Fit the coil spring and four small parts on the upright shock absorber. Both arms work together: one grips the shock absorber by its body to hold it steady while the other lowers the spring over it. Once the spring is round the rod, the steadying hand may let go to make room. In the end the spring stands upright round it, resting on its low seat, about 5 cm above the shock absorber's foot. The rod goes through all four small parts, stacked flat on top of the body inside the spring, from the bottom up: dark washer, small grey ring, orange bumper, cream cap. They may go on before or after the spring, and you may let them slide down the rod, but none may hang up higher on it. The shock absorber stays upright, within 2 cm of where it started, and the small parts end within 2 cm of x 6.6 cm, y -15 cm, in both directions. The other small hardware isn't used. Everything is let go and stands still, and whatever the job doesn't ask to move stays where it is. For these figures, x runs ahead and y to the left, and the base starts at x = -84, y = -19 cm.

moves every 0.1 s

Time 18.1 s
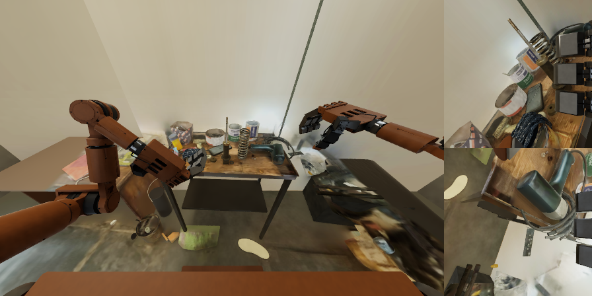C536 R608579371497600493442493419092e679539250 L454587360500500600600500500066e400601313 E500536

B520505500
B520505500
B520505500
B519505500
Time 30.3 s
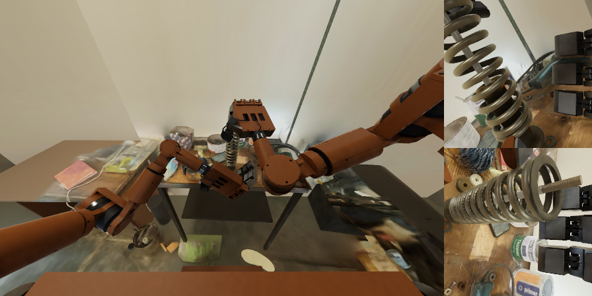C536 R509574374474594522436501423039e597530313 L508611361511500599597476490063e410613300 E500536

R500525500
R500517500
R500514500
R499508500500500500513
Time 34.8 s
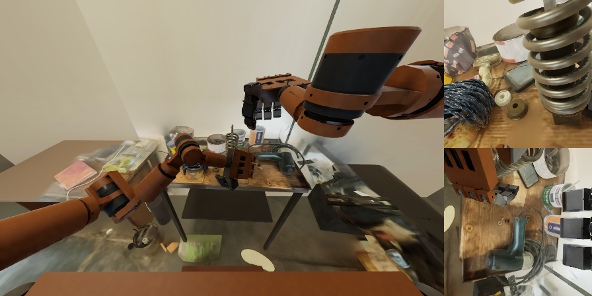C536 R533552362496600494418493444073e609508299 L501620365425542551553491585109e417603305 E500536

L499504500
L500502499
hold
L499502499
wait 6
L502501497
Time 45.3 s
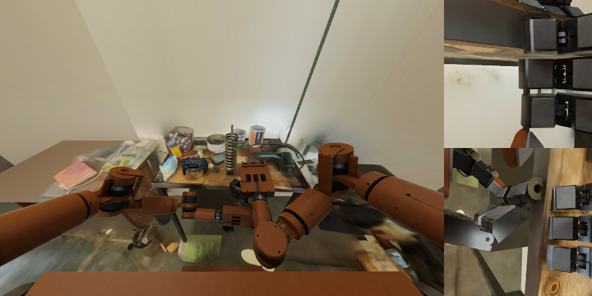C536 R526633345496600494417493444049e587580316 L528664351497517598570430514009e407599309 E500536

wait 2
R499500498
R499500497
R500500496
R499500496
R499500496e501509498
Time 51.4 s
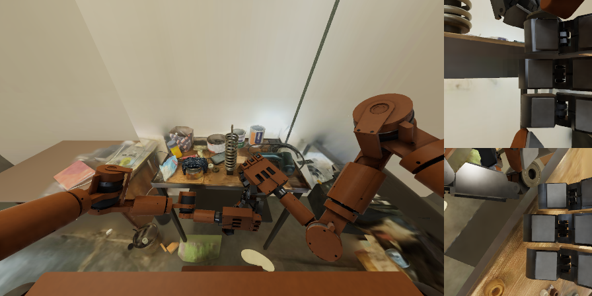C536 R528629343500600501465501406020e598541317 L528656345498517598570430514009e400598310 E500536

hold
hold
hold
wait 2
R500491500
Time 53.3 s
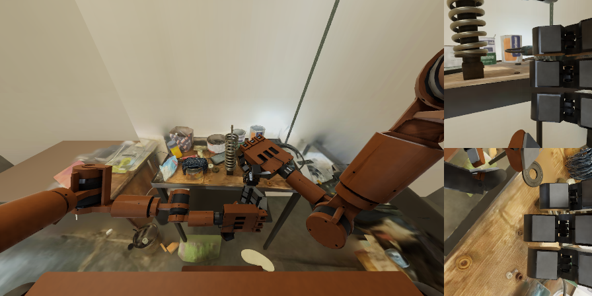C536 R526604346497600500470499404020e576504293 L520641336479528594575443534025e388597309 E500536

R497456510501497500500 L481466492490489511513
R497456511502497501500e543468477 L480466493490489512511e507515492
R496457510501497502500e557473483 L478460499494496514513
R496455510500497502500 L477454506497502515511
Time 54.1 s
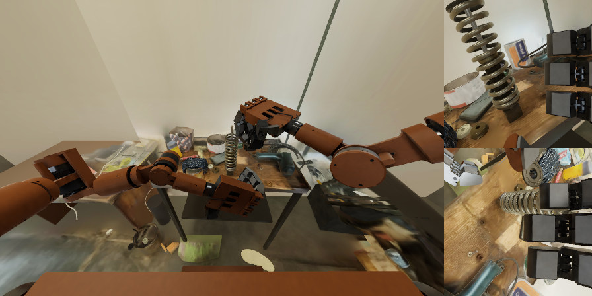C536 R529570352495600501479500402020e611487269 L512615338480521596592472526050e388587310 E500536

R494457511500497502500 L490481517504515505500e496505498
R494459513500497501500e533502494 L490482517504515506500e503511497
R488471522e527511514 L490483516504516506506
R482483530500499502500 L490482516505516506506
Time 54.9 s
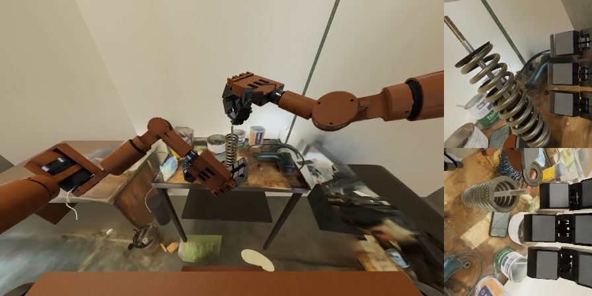C536 R518554368493600503483501401020e619494278 L504600353522506597597488479055e393583313 E500536

R490507516 L491479517506516506506e523483507
R492508513 L491480516506516506506e528485506
R496505507 L493486512504513505500
R499502502e505505506 L495489510503509504500
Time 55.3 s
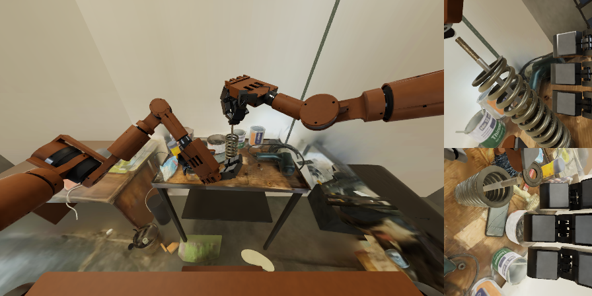C536 R515557374493600502483501402020e616497284 L501592360545500589589499455060e402575315 E500536

Re506504503 L498494505502504502500
hold
hold
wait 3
R502503500
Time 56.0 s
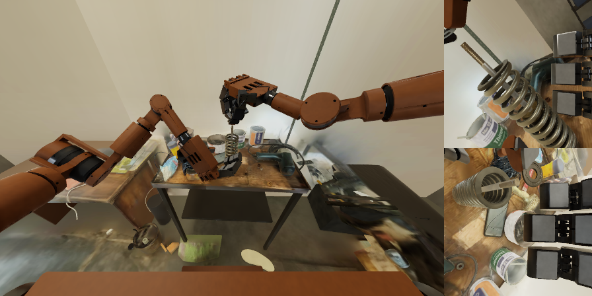C536 R515557374492600502483501402020e618498284 L500590361547500589589500453060e405574316 E500536

R504508500
R505510500
R505509500
R503505500
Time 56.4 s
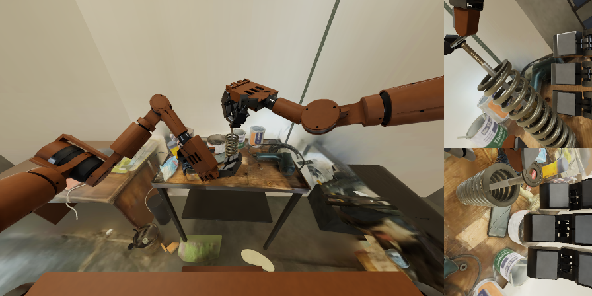C536 R516560374492600502483500401020e619499286 L500590361547500589589500453060e405574316 E500536

hold
hold
hold
R501501501
R501503502
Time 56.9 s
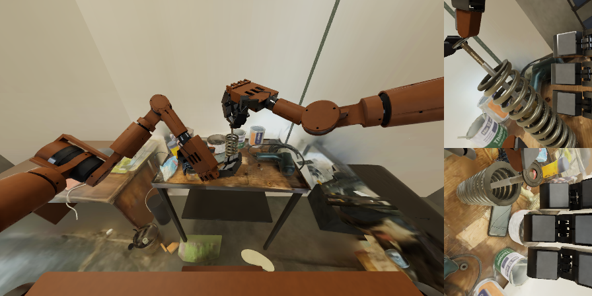C536 R517561374493600502483501401020e619500286 L500590361547500589589500453060e405574316 E500536

R501504501
R500504500
R500505500
R500505500
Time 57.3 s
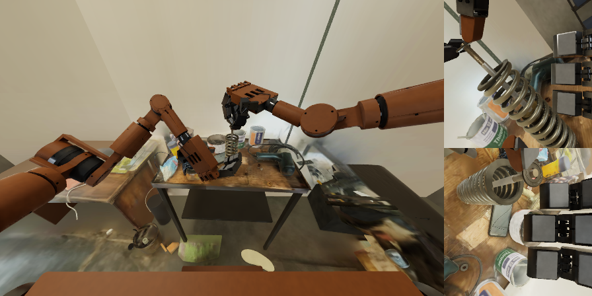C536 R517563374492600502483500401020e620501287 L500590361547500589589500453060e405574316 E500536

R500503500
hold
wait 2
R500504500
R500508500
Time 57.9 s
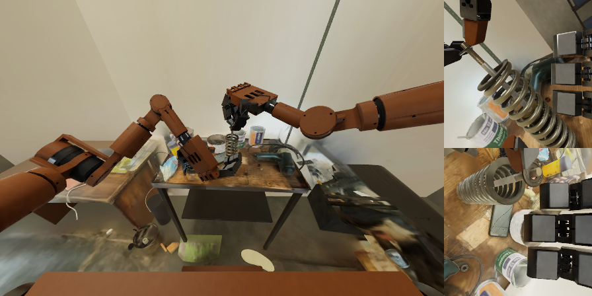C536 R517564374492600502483500401020e620502288 L500590361547500589589500453060e405574316 E500536

R500506500500499500525
R500501500500499500525 Le507505499
R500499500500500500507 Le507505499
hold
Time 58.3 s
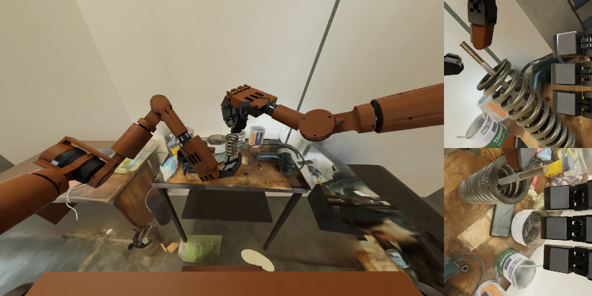C536 R517566374493600502483501401045e620502289 L500591361547500589589500453060e406576315 E500536

hold
hold
hold
hold
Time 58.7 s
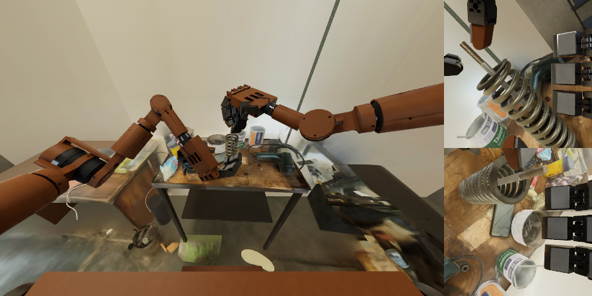C536 R517566374493600502483501401045e620502288 L500591361546500589589500454060e406576315 E500536

R500486500
R500472500
R507474502498503498505 L489499493
R514482503495505495505 L479499486e496524496
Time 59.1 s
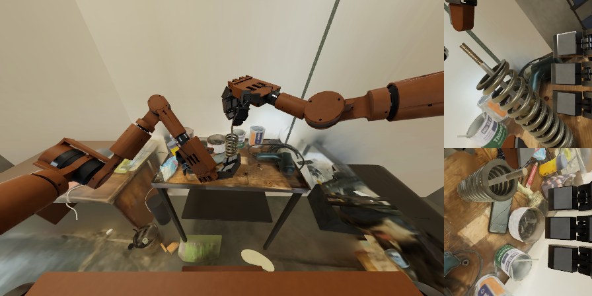C536 R520557375494600500481499402050e618497283 L498590359547500588588500453060e405578315 E500536

R522503504492508492510 L470501486e494528494
R527519505490511491511 L465503489
R529525506489512491512 L469502508
R529526506489511490509 L477501525
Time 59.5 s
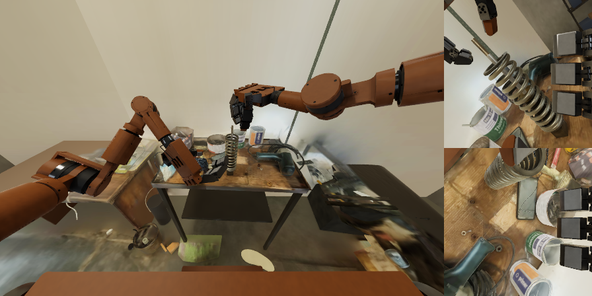C536 R531565377507599484465487407070e606490274 L486591358548500588588500452060e400584314 E500536

R529525506489511490512 L482501534e508490504
R529525506489512490508 L486501536e514486504
R528526505489512490511e451502492 L489502536
R528526506490511490509e448509495 L488501537
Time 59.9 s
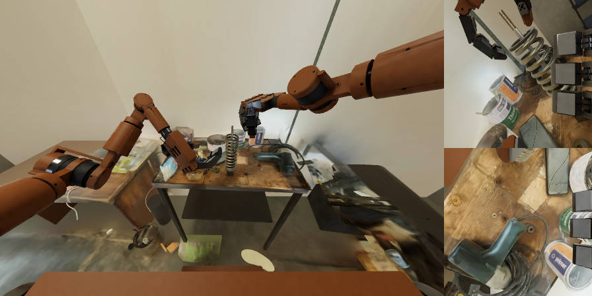C536 R544575380517593468448481417088e587488269 L480591374547500588588500453060e403577316 E500536

R526526505490510494512 L489501532
R516516503494506494509 L494500517
R513516502496508497500 L495500515
R507510502493508498500 L497501511
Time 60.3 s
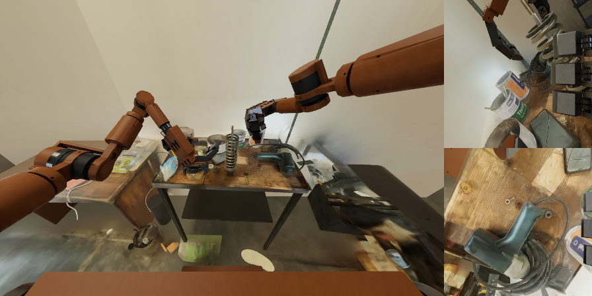C536 R553584382523589460438482423100e582492272 L477591383547499588588500453060e408571317 E500536

R513514503489510496509 L498502503
R518519506486512494510e569519551
R524523502484513494508e557523548
R524524498485511495500e532523535 Le508502500
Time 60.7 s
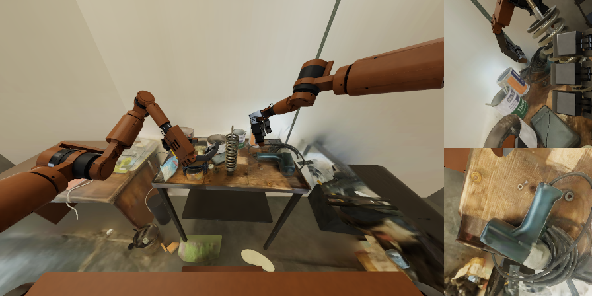C536 R561590384525580445426478436113e597497285 L476592383546500589589500454060e409570317 E500536

R510512499493506499500 Le508502500
R501503500
hold
hold
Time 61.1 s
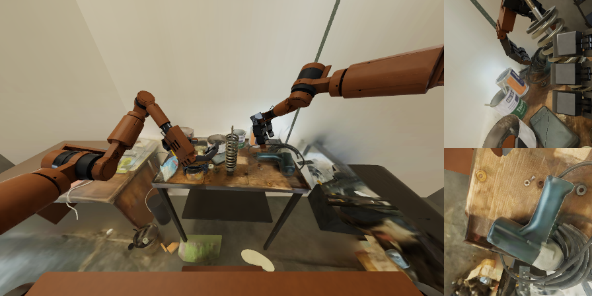C536 R563593384523577441424476439114e599499288 L477592383546500589589500454060e410571317 E500536

hold
hold
hold
hold
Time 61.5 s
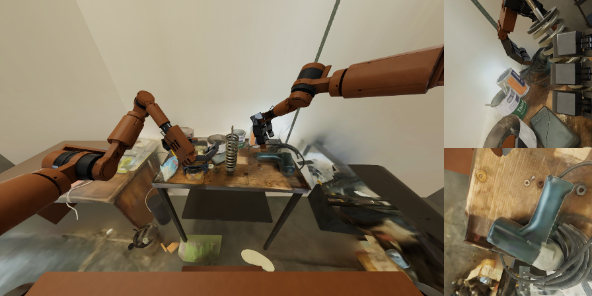C536 R563593384523577441424476439114e599499288 L476592383546500589589500454060e411571317 E500536

R500508499504499498500
R500516498509499496500
R502522497512497493500
R504525498513497491500e462503489
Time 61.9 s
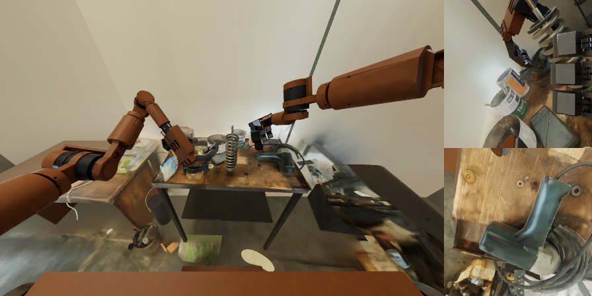C536 R561600383525583451424486437114e584498283 L476592383546500589589500454060e411571317 E500536

R504528497514496490500e488509505
R502527499515496490500
R500527499511497493500
R501529499508498496500e507521525
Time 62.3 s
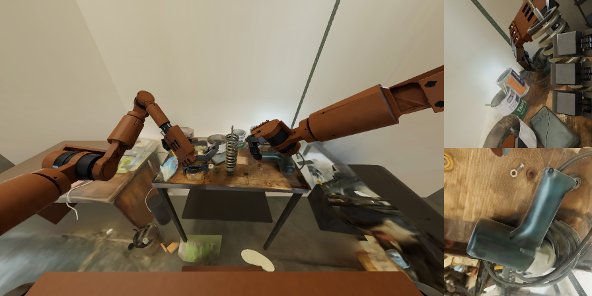C536 R562611382535588467425505434114e580503287 L476592383546500589589500454060e411571317 E500536

R501530499505499498500e513523528
R501529499504500499500
R500525500
R500522499e515521521
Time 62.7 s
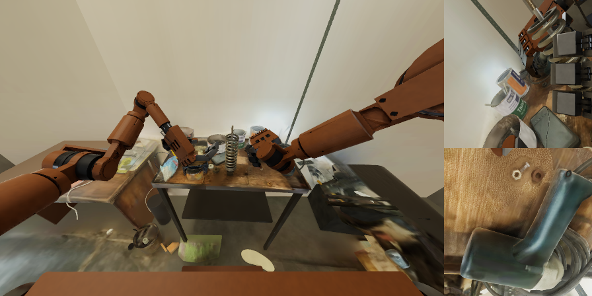C536 R562623382537589471426510434114e582512296 L476592383546500589589500454060e411571317 E500536

R500518500e523519521
R501515501501501501500
R501508500
R500502500e506503504
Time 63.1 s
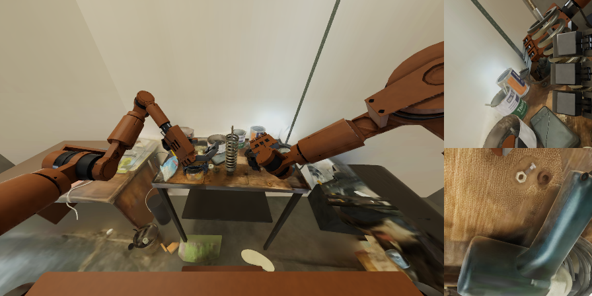C536 R563628382536589471425509434114e587517301 L476592383546500589589500454060e411571317 E500536

Re506502503
hold
hold
hold
R504502500
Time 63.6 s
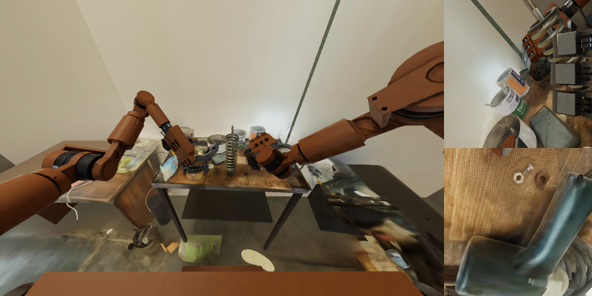C536 R562627382537589472426510434114e588517302 L476592383546500589589500454060e411571317 E500536

R508503500
R508504500e523508509
R506505501e527512511
R503507500
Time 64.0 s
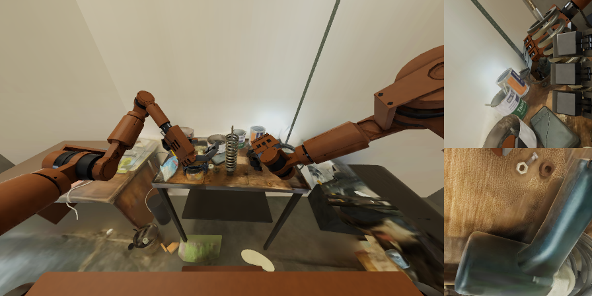C536 R566629383536589472425510434114e595520305 L476592383546500589589500454060e411571317 E500536

R501507500
R500504500e510507505
Re510505504
hold
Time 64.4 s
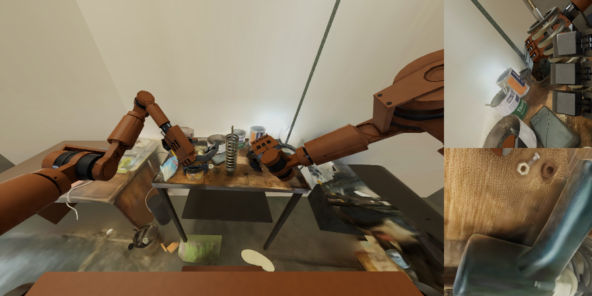C536 R566631383536589472425510434114e598523307 L476592383546500589589500454060e411571317 E500536

hold
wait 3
R498501500499499500500
R497502500499498500500
R498501500
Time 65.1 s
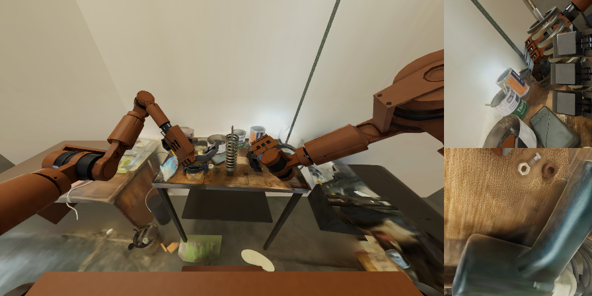C536 R566631383537589472426510433114e599523307 L476592383546500589589500454060e411571317 E500536

R499500500500499502500e517507505
R499500499500499503500e521509505
R500501499500499503500
R499500500501498502500
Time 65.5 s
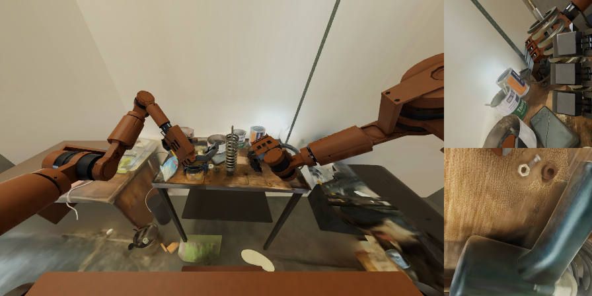C536 R565631382535590473427508432114e603525308 L476592383546500589589500454060e411571317 E500536

R499500500501499502500
R499500500500499502500
R499500500500498503500e515505502
R499500499501498503500e516506502
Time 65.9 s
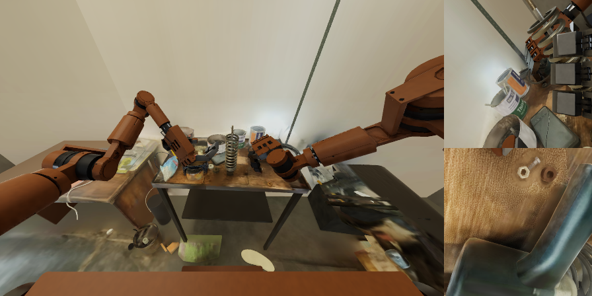C536 R565631382532591474428506431114e606526308 L476592383546500589589500454060e411571317 E500536

R499500499501498503500
R499500500500498503500
hold
R500500500500498502500
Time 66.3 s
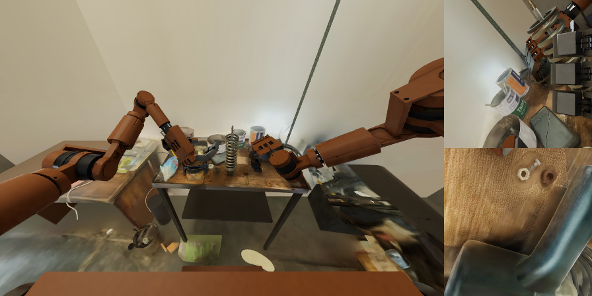C536 R565632382530592475429504430114e609526308 L476592383546500589589500454060e411571317 E500536

R500500500500497502500
R500500499500497502500
R500500499501498502500
R500500500501498502500
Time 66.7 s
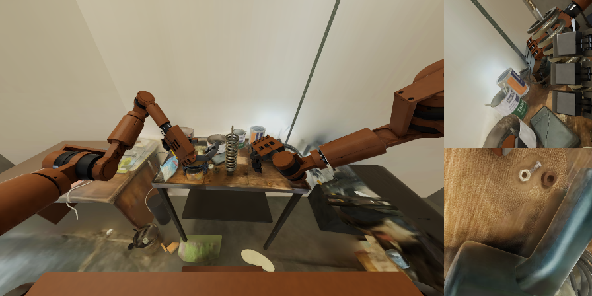C536 R565632382529593476431503427114e612526308 L476592383546500589589500454060e411571317 E500536

R499499500500497502500
R500499500500497502500
R500500500500498502500
hold
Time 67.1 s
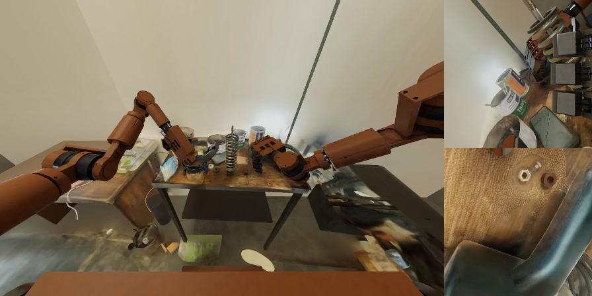C536 R565632382527593477434501425114e614526308 L476592383546500589589500454060e411571317 E500536

hold
hold
hold
hold
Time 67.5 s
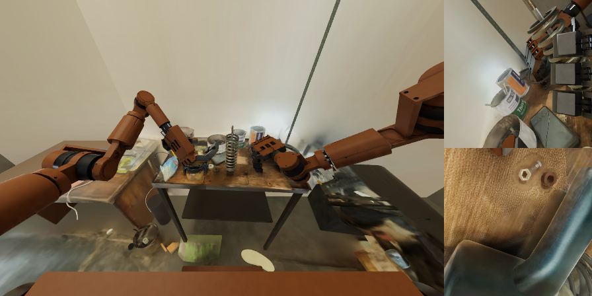C536 R565632382527594477434501425114e615527308 L476592383546500589589500454060e411571317 E500536

hold
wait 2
R498500499501500502500
R496500499501500504500
R496501499501500504500
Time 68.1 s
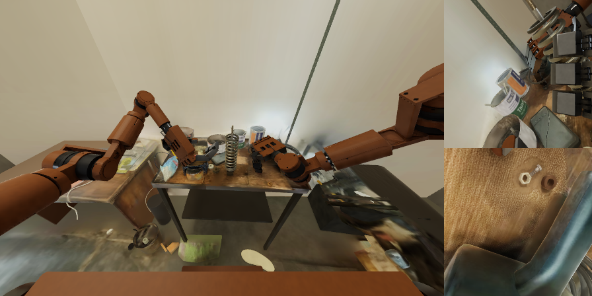C536 R564632382525594478434499425114e616527308 L476592383546500589589500454060e411571317 E500536

R497500499501500504500
R498500499500500504500
R498501499500500504500
R498501499500500504500
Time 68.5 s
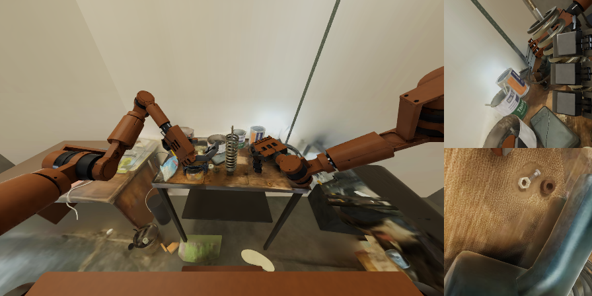C536 R563633381518596478434495425114e618529308 L476592383546500589589500454060e411571317 E500536

R498501499500500504500
R499501500500500505500
R499501500500499505500
R499500500501499504500
